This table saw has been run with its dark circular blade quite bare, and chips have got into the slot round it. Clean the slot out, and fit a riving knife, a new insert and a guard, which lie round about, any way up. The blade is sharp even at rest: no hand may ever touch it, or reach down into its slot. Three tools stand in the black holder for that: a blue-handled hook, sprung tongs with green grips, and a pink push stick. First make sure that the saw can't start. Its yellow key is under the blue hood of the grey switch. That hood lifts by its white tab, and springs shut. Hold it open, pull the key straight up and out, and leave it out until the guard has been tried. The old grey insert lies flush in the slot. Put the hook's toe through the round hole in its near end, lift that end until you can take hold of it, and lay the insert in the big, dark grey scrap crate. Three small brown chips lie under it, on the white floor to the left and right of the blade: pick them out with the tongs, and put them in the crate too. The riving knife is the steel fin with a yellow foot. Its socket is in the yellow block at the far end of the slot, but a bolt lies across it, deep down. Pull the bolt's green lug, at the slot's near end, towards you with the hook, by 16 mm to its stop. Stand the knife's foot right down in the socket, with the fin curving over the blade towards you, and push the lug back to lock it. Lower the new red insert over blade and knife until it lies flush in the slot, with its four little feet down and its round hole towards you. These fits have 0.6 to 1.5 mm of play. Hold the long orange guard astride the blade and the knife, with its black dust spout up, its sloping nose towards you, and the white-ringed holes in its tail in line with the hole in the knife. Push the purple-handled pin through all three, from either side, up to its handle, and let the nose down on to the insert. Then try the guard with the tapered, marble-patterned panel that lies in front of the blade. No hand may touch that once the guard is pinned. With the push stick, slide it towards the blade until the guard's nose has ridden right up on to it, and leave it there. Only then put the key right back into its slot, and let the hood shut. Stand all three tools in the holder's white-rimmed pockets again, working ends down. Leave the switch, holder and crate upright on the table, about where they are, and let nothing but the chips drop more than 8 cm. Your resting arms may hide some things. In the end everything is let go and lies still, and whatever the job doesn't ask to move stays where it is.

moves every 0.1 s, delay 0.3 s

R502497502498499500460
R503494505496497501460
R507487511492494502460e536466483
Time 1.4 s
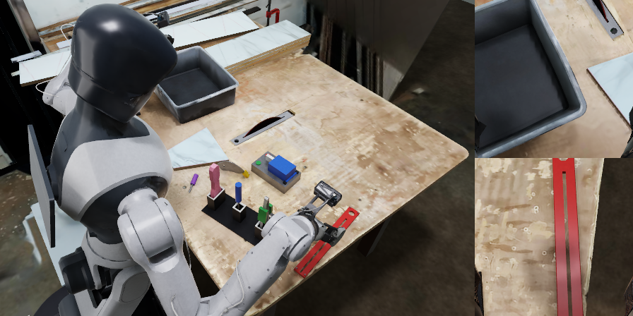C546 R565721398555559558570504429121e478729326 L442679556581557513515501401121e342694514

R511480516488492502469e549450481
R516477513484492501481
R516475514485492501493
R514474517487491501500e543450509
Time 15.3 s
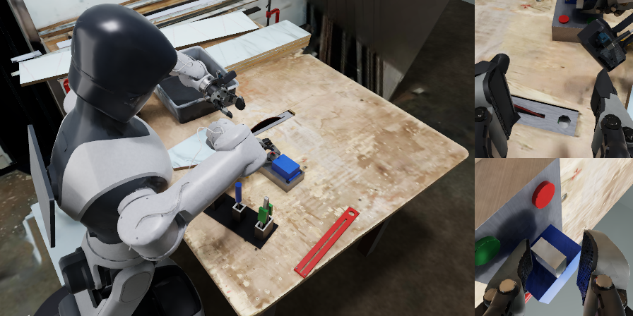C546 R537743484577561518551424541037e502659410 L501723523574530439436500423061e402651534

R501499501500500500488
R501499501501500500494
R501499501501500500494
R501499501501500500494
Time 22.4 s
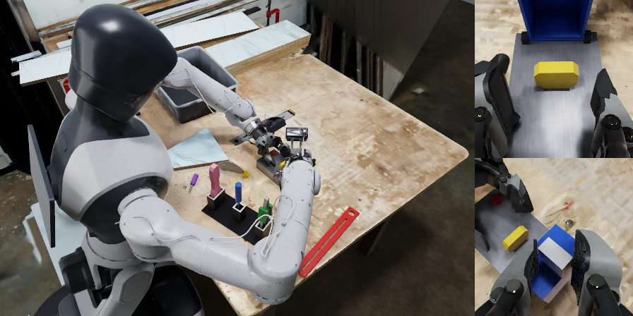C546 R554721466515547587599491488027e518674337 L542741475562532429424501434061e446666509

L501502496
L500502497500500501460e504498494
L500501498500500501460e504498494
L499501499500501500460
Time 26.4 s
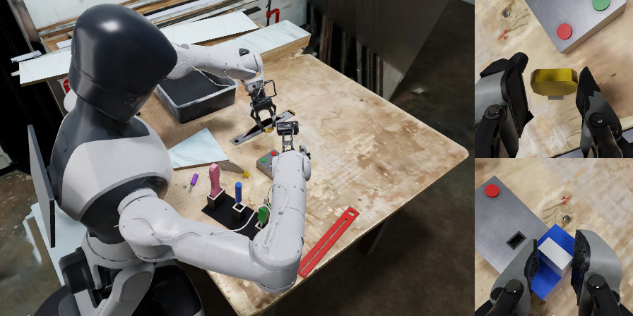C546 R551721469522557579597477490027e520670343 L529729507531575441406533492037e445653507

R488509514485499488500e503493534 L490504527516511498490
R489510513486499487500e501495536 L490504527515512498490
R489511513486499488500 L489504527515512499490
R490513512485500488500 L489506528515511499490
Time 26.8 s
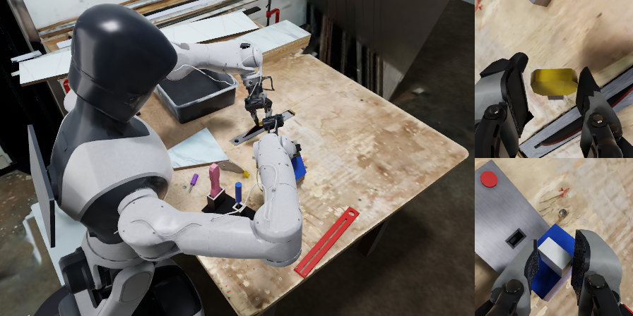C546 R546724475535569564590456498027e521664357 L524732520525587457408535519037e446652506

R490513512485500487500 L488506527515511498490
R491515511486499487500 L488509527515511498490
R492515510486499488500 L488510526515511499490
R493516509485500488500 L488511526515511499490e496492501
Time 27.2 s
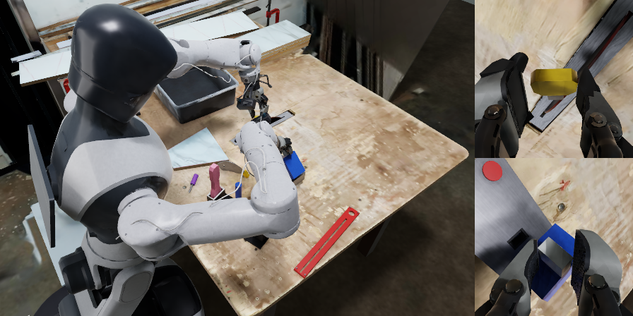C546 R543728479546573551582443507027e520661370 L521734531521593471414532539036e445649505

R493517508485500487500e486505541 L487512527515511499490e495492502
R494518507485499487500e484507540 L488514525514511499490
R495518506485500488500 L487517526514511499490
R496519505485500487500 L487518526514512499490
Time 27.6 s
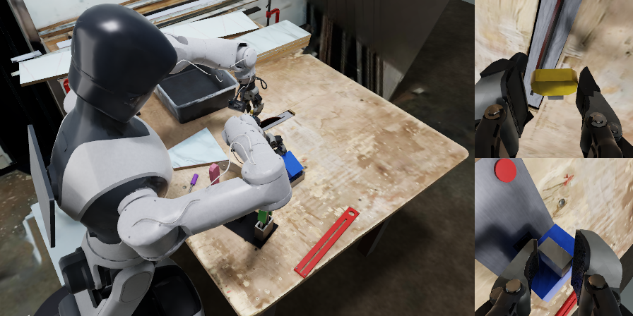C546 R540733482559572536571432520027e516659387 L516738543521597491423522560036e444645504

R496519504485500487500 L486518526515511500490
R498512502491500492500 L491511514508506500490
R497506500496499497500 L493514508505504500490
R496504498498498498500e493490506 L495517511506505500490
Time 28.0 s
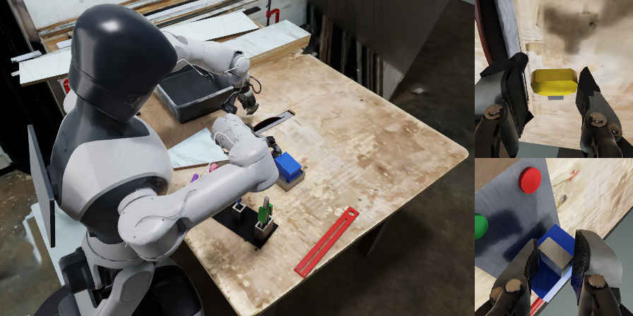C546 R538740484571567522558427535027e509662401 L512744554523597509435509576036e444643504

R495504497498497498500e493488506 L492521508505504501490
R495503496498497499500 L495518504502502500490
R495502497 L497515500
R496502497 L498513499
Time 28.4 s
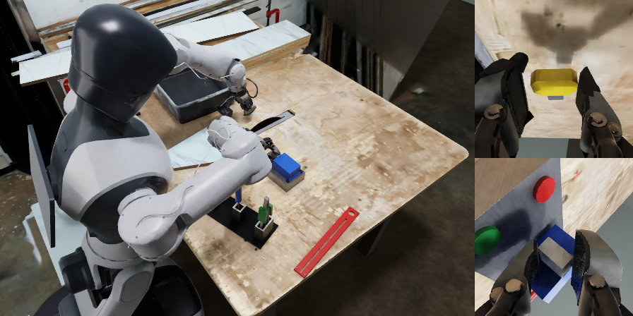C546 R537742484575564519553425540027e505662406 L510749560525595517441502581036e445645503

R496502497 L499510500
R496502497499499500500e496492502 L499508500
R497502497e495491503 L500507500
R497501498 L500505499
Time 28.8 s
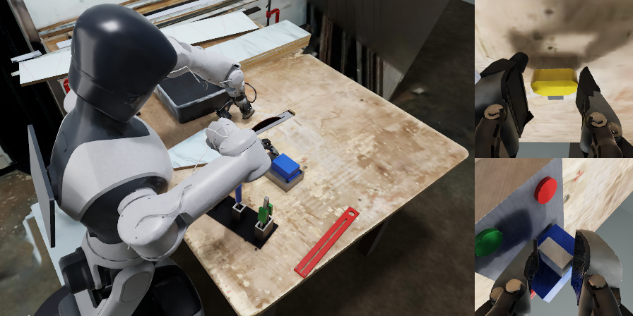C546 R536742484575563520552425541027e504660407 L509755560525595517442501581036e446648504

R496501497499498500500 L500503499
R494502496
R494502496500497500500
R496502497500498500514 L500501499500500500525
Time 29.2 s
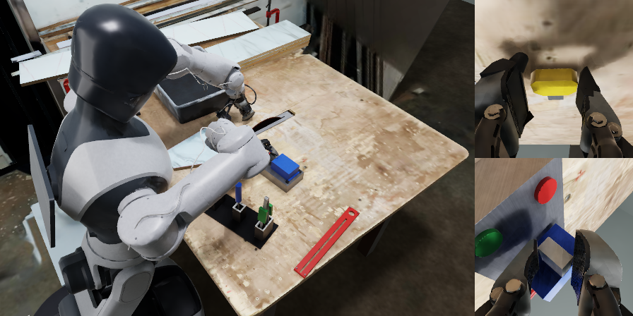C546 R535743483574564521552426542027e503658407 L509757560525595517442501581036e446649504

R498502498499500500513 L500501499500500500525
R500501499499500500509 L499501499500500501521
L499501499500500501505
hold
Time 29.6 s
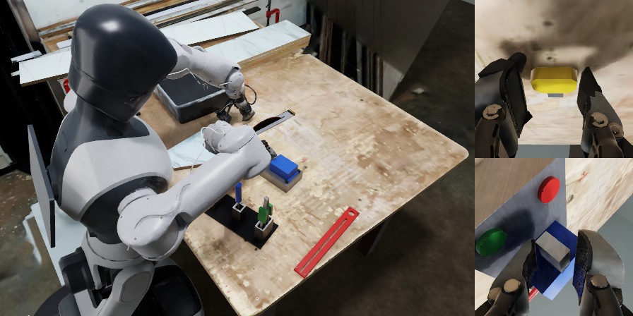C546 R534743482574564523551426544038e504657406 L509757560525595517442501582055e446649504

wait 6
R495495499 L498493498
R490491497 L497487497
R484481493500497501500 L492477491500501499500
R480474489500494502500 L486473485500502499500
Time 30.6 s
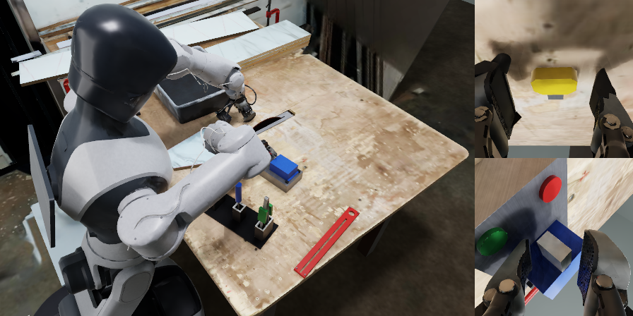C546 R533743482574564522551426544039e504656406 L509757560525595517442500581060e446648504

R484466483499485504500 L477476470500506498500
R488463478498478506500e513457445 L471482457500509497500
R493458474498477506500e512459431 L463485447499510498500
R494456473498476506500 L461483444499510498500
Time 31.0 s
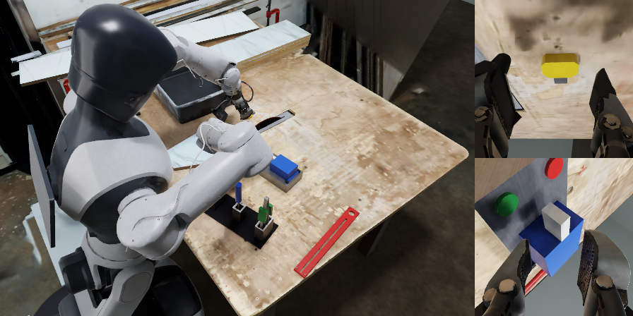C546 R526736479569566528549428550039e505649400 L505749555527595517445501583060e443638500

R494457473498476507505 L463484446499510498471
R495458473498477507505 L466485449499510498471e474468480
R499468476498478508500 L472488459499507498481e476475487
R503478478497479509500e504513445 L479490466498505498500
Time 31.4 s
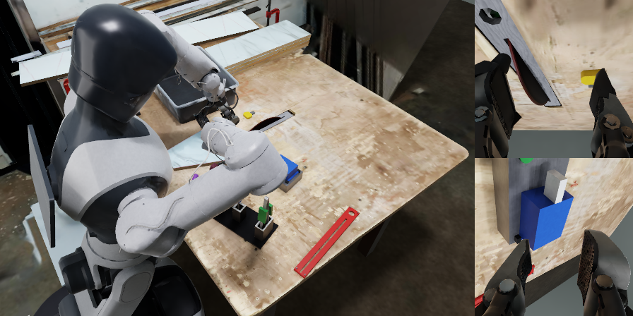C546 R520722469548575546533436570040e509635375 L491743534532594512458503591055e437621489

R507490480494479510500e507520461 L486493478499504499500
R509496484494479511500 L491496486500503499500
R509502487494484510500 L496498493
R509504489494488508500 L498499497
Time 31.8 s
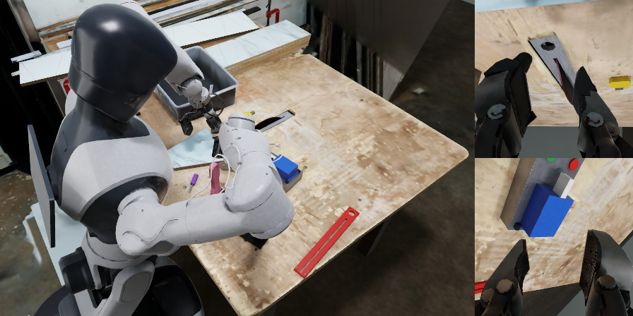C546 R517712459519583552512446583043e510635351 L481738518535593507467505594031e429612483

R505505489494488508500e499495507
R504506488493488508500e496488512
R505506485491488507500
R503505485491489508500
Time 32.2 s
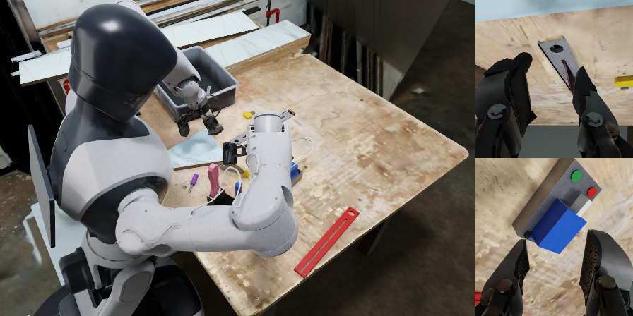C546 R517713453493589545497455589044e512640346 L479738516536593507469505595031e428610481

R494503475486492511500
R486502466481494513500e488476525
R483499464480497512500e484472526
R484498464480499509500
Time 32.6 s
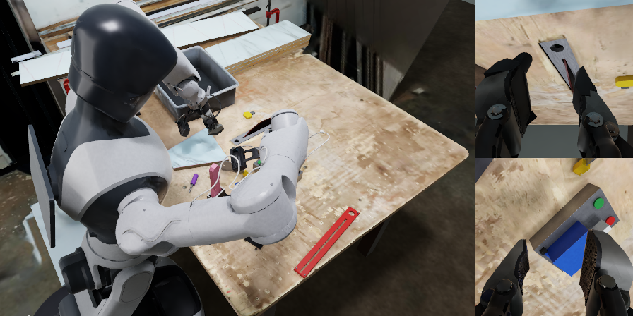C546 R516716445474592529487467593044e511636352 L479738516536593507469505595031e427610481

R486499471484499508500
R488499477488499506500
R493499485492500504500e486484518
R496499491495499502500e484483520
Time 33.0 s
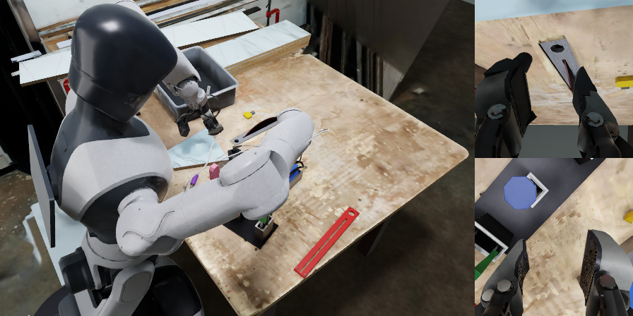C546 R508715430455589502486491599044e507629360 L479738515536593507469505595031e427610481

R501500494496499499500
hold
hold
hold
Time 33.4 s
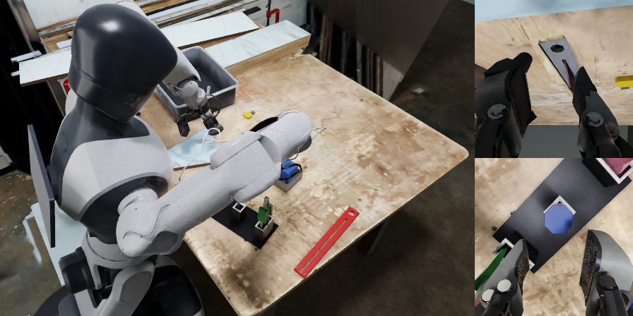C546 R504715424450586492486500599044e503624365 L479738515536593507469505595031e427610481

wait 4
R494509501
R490516501500501501500
R488517499
R491514499e493494513
R493509499e488489517
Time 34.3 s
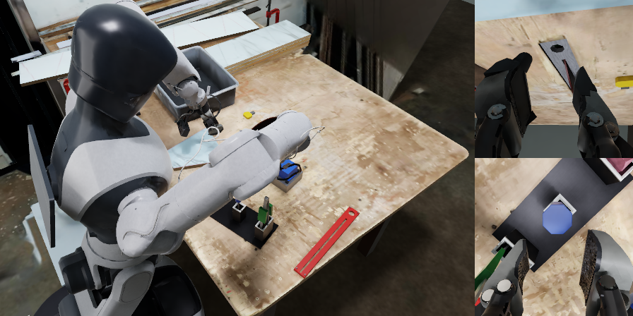C546 R504717424451587492486501599044e502624367 L479738516536593507469505595031e427610481

R497508496
R497507498
R496507499
R495507499e493495511
